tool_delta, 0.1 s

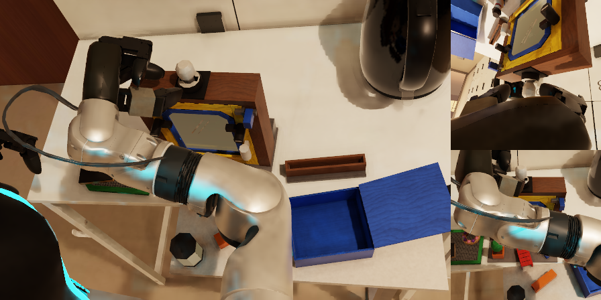R -174 465 374, 66 67 34, -54 11 83, 43, tips -31 57 128, -29 108 123, -56 44 54. L -415 539 286, 28 94 -21, 58 1 81, 31, tips 7 67 131, 4 106 135, 43 41 59. Camera 708, -17 86 48, 98 20 0

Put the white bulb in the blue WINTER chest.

R491506502503496505496t500499500i500500500m500500500 L500500500500500500497t500500500i500500500
